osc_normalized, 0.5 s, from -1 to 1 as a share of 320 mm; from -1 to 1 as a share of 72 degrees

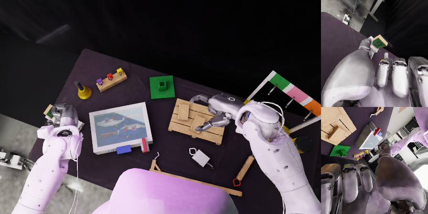R 464 -29 213, -30 55 -78, -91 -41 6, 90, tips -66 -43 197, -65 -150 197, -27 -77 97, -7 -80 91, 11 -88 81. L 343 514 130, 17 92 -35, 98 -19 -1, 61, tips -56 60 196, -55 131 197, -27 77 97, -6 80 92, 12 87 83. Camera 179 28 1032, 32 10 -94, 28 -96 0

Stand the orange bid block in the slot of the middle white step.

[0.085, 0.065, -0.233, -0.215, -0.038, -0.074, -0.96, 0.000, 0.000, 0.000, 0.000, 0.000, 0.000, 0.000, 0.000, 0.000, 0.000, 0.000, 0.000, 0.000, 0.000, 0.000, 0.000, -0.001, 0.000, 0.000, 0.000, 0.000, -0.32, 0.000, 0.000, 0.000, 0.000, 0.000, 0.000, 0.000, 0.000, 0.000, 0.000, 0.000, 0.000, 0.000, 0.000, 0.000]
